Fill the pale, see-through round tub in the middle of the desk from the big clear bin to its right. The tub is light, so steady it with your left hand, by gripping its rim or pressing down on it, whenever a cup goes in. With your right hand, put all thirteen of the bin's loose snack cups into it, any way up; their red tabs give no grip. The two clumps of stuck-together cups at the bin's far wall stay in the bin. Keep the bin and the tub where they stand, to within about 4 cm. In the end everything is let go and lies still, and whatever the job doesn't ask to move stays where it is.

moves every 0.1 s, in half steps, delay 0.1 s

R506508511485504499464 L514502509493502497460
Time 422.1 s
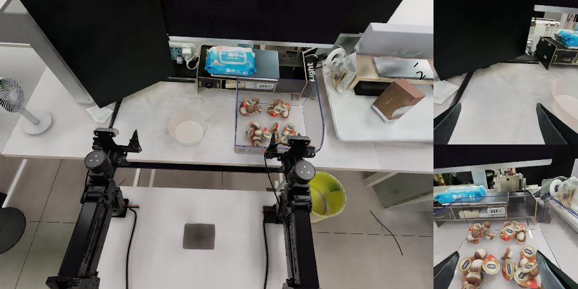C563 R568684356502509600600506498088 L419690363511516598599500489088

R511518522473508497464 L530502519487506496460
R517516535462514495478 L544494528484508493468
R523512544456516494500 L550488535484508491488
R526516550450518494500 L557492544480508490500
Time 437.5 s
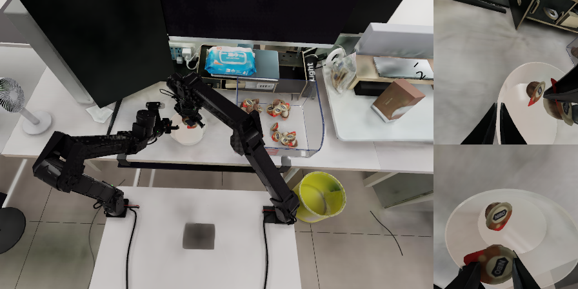C563 R473712381489599506566512426031 L457711385538561570592471475005

R477548517506502501490
R487534515506502501490
R494516511504502501514
R497508507504502499513
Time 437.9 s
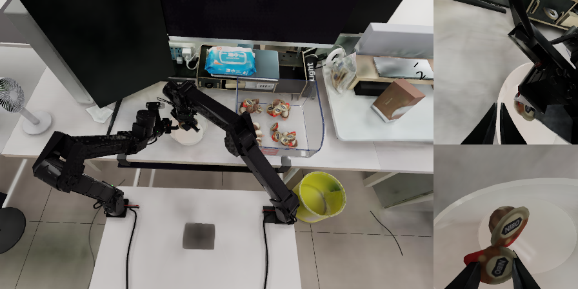C563 R470720383488599508566514426033 L457711385538561570592471475005

R501504504502502500509
R501502504
R501500506
R501500506
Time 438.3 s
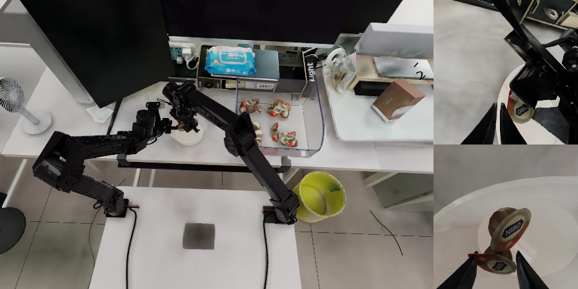C563 R470720383488599508566514426042 L457711385538561570592471475005

R501500506
R501500504
hold
hold
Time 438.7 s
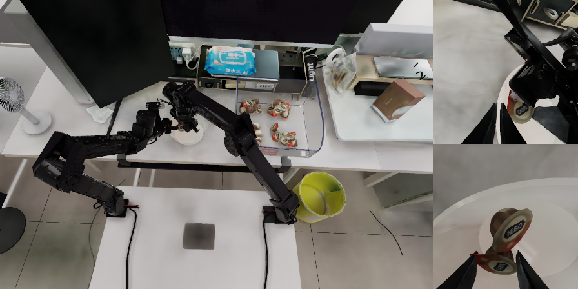C563 R469720383488599509565514426042 L457711385538561570592471475005

hold
R511470496
R523438491
R550402486501478496500
R570382482501456496500
R591384478501440494512
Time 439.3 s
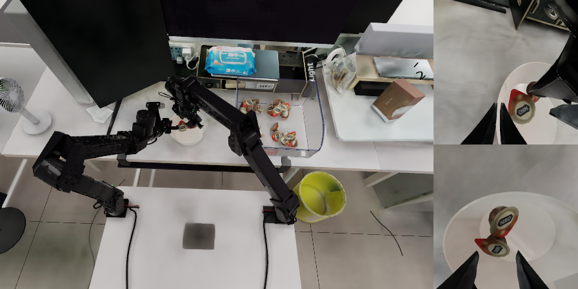C563 R479703382489599508576514436045 L457711385538561570592471475005

R604398471498432492512
R614412469498430490506
R618420469498430492500
R626438469498428492500
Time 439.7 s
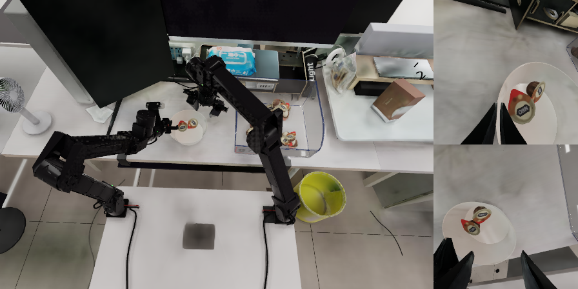C563 R499687379491599504594510466053 L457711385538561570592471475005

R633452472498428492500
R638472475498428492500
R640486475499428494500
R640500477499428494500
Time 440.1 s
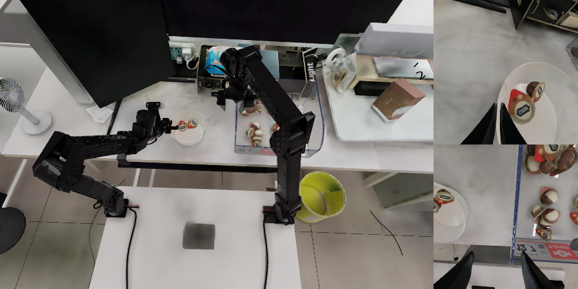C563 R531681375495600499599505512053 L457711385538561570592471475005

R637508479499426496500
R635518482501426496500
R633524482501426496500
R629534485503428495500
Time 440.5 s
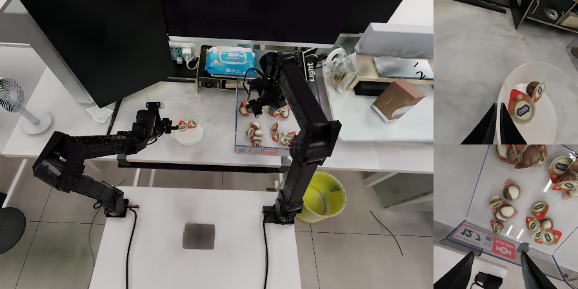C563 R555684372498600497589503546053 L457711385538561570592471475005

R628542485503428495500
R612552488502450498500
R596558491502472500500
R560556496502486502500
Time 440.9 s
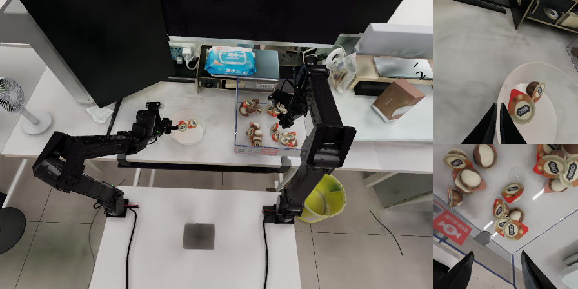C563 R578694368501600496572502569053 L457711385538561570592471475005

R535552499504492501500
R509532502502494502500
R500510502
R496500501
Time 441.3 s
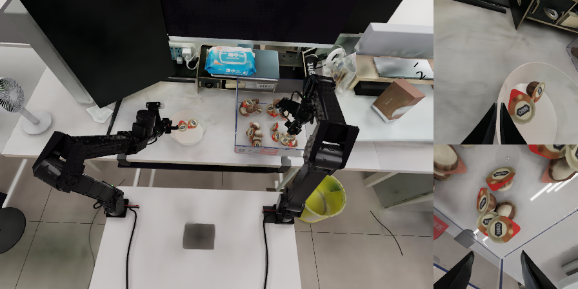C563 R583701368502600498570501571053 L457711385538561570592471475005

R496500499
R496500499
R496500499
R496500499
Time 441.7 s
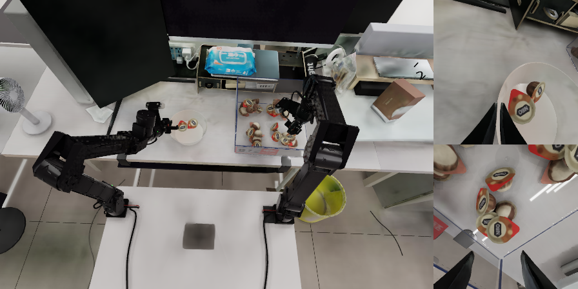C563 R583701368502600498570501572053 L457711385538561570592471475005

R496500499
hold
hold
hold
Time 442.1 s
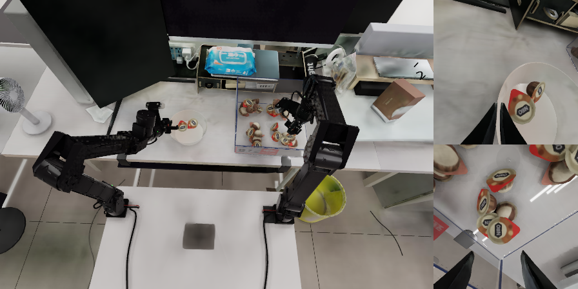C563 R582701368501600498570501572053 L457711385538561570592471475005

hold
R500528500
R500554498
R500564500
R501558506
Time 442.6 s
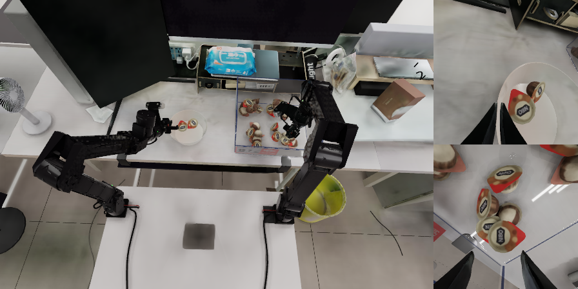C563 R582709367500600496569503572053 L457711385538561570592471475005

R502542508
R501532506
R501516504502500500460
R500508502502500500460
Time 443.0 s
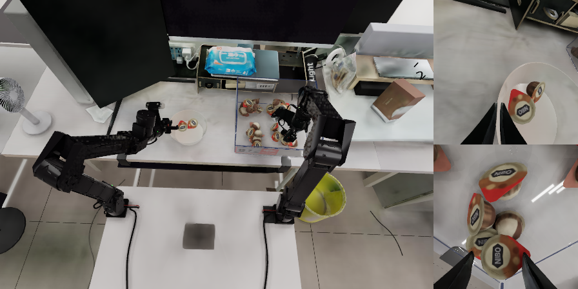C563 R582715368500600497569502572039 L457711385538561570592471475005

R500502502502500500474
R500502502500500500479
R500502500500500500479
R500500500500500500479
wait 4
R494470501
R488440500
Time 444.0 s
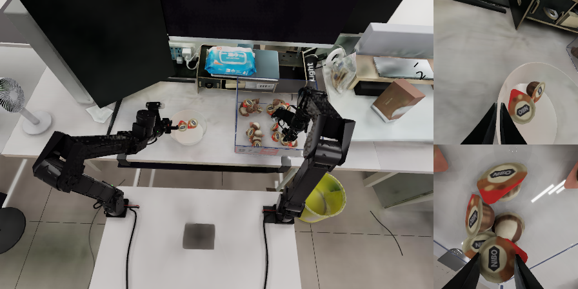C563 R582714368500600497569502572035 L457711385538561570592471475005

R462408501501498506490
R438396498502496510490
R412398497500496512490
R399406495498498513490
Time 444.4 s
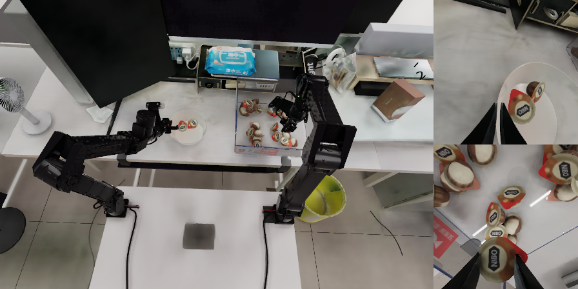C563 R572695370496600500566502575035 L457711385538561570592471475005

R387420496496500513490
R383430496498500511490
R375446498498500511490
R371458499498500513490
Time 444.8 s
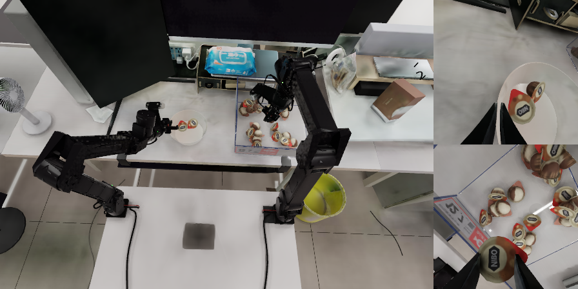C563 R548681371489599501562506578035 L457711385538561570592471475005

R368470501498500513490
R364478502498500511490
R366504504498502511490
R368526503498502513490
